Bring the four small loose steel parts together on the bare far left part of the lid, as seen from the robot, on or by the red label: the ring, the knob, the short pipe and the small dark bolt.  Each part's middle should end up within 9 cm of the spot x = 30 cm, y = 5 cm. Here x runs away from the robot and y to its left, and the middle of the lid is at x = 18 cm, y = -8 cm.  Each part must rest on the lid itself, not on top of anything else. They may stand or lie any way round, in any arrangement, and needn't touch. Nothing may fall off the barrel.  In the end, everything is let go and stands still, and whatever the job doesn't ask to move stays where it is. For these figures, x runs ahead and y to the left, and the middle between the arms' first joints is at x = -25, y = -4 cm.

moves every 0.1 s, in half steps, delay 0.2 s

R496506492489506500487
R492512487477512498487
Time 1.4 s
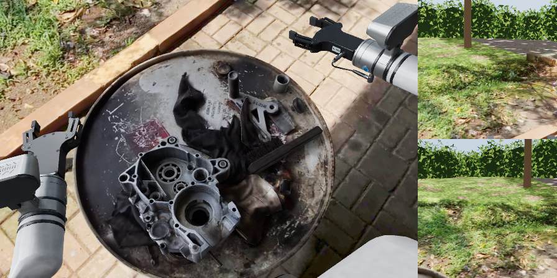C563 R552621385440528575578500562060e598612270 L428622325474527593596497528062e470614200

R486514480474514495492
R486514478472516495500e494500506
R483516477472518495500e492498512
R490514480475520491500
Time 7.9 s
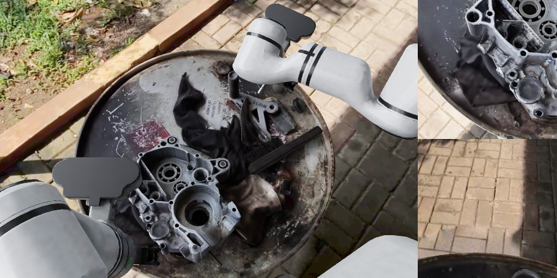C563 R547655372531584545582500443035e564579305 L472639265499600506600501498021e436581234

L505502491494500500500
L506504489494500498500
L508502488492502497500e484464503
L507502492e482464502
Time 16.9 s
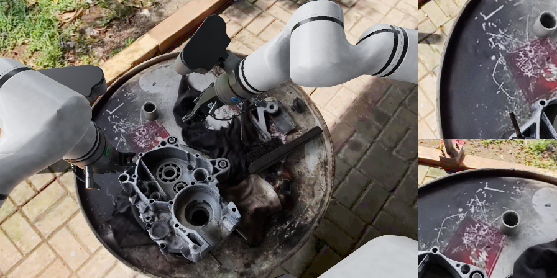C563 R497633334454586523542499591042e587572312 L455638311493597522598504517010e438566245

R548498485499492497500e542508494 L491498539504496499491
R556498473498486499500e557508488 L486498546506498500491
R570504469497486497500 L483498554508496501491
R548502483497492497500 L490498535
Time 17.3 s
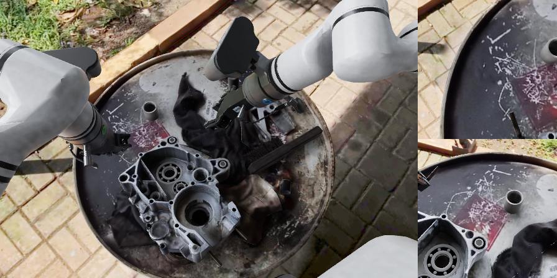C563 R508633330454587518534499594040e597571311 L452638320492596526598503519010e441565248

R546502482498492499500 L493500533504498499491
R556502473498488499500 L490502541506498500491
R568506469498488499500 L489502545506496500491
R545504482500494500500 L494500530
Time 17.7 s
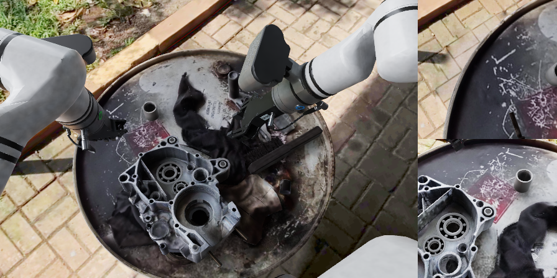C563 R519633324453587513525500597040e609571308 L449638327491595529598503521010e444564251

R545510480498494499500 L494504530504498499491
R552508472499490502500 L491508539508496501491
R556512473498494499500 L491508537508496501491
R555514470498494499500 L493516533508498501491
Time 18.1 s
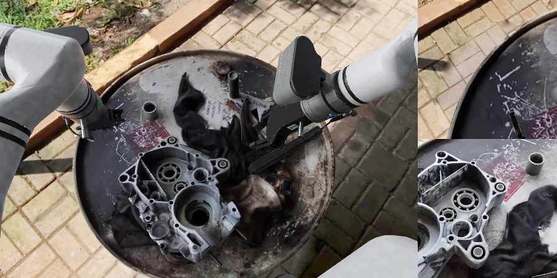C563 R529634319452587509519500598040e620571302 L447640334490594533597502524010e447565254

R557514469499490502500e559508446 L490526535508496501491
R557518469499492502500e556510441 L493534525508494501491
R552518472497496503500 L498534518508496501491
R543514473497496503500 L500534511508498501491
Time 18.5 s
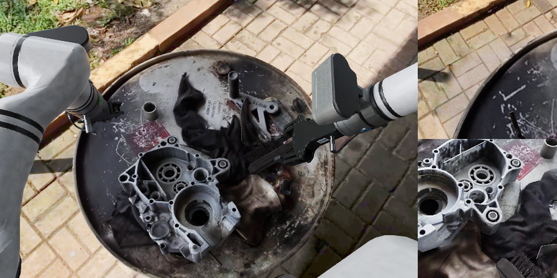C563 R539637313450587506511500599040e631571292 L445645340488592538596502527010e449568254

R540512478499498502500 L500532506506496500491
R532510481499498502500 L501528504504498499491
R529510485499498502500 L500524506504498499491
R524508487499498502500 L497520503
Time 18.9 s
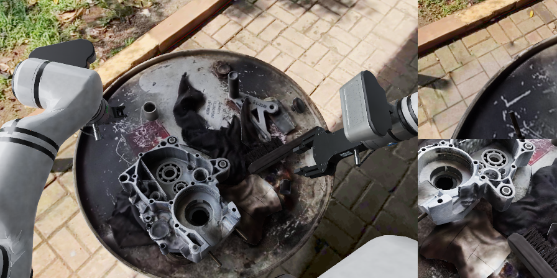C563 R546639309449586504508500600040e637571284 L445650341487590541596501529010e450571253

R522508486 L499520502503498499491
R518506489500498500500 L499516502
R517504489 L498516499
R513504492499498502500 L497514501
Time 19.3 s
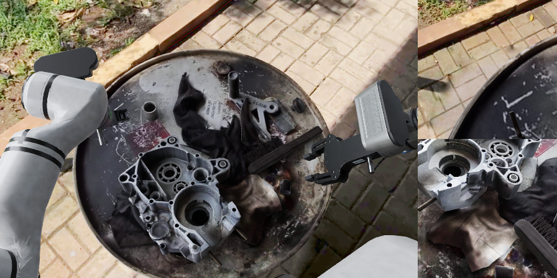C563 R551641306448586503506500600040e641570278 L445654342487589543595500530010e450574253

R511504491 L498516499
R512504496 L500516500
R513504494500498500500 L500516500
R511504493 L500514500
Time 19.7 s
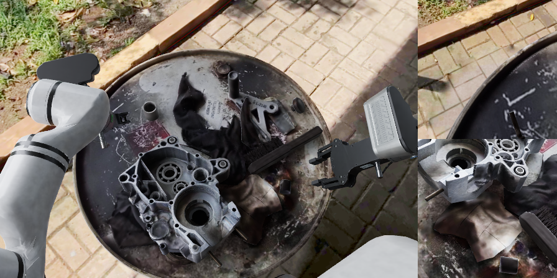C563 R553641305448585503505500600040e642569275 L444657342487589543595500530010e451575253

R513504494 L500514500
R513502494499500502500 L498508499
R511502493
R507504498
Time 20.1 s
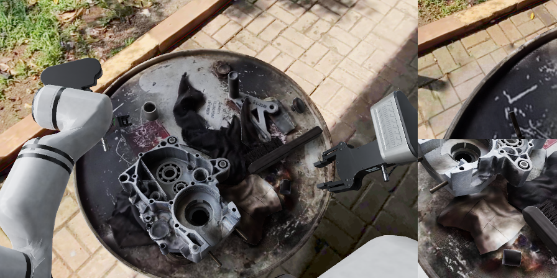C563 R556642303447585502503500600040e644569272 L445659342487589543595500530010e452576253

hold
hold
hold
hold
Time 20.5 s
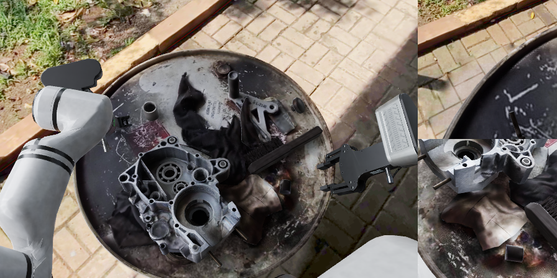C563 R557642303447585502503500600040e644569270 L445659342487589543595500530010e452576253

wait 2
R488508498500504500500 L499500502502500501514
R475514498500508500500 L500500500502500501511
R465518498502508501500 L500500500500500500508
R461522501502508501500
R466522501 L501482496
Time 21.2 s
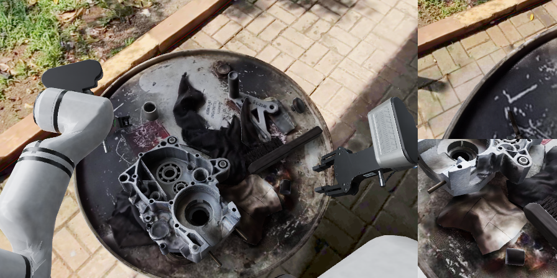C563 R553645303448585504509501600040e643572271 L444660342487589544595500530020e451576252

R472520501501502503500 L506464494
R482518502 L500444489
R487514502 L496434482
R489512502 L498428482
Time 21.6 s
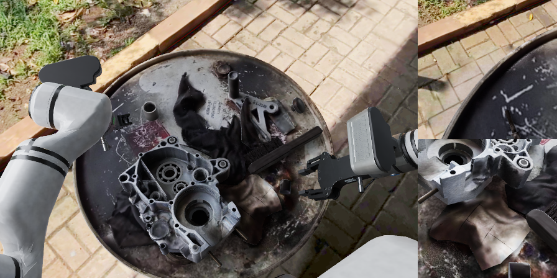C563 R548650303447585506512500599040e639579273 L445652340487589543595500530020e447574250

R489510502 L481442470
R490510503 L466452457
R492510504 L457460447
R495506502 L471474467
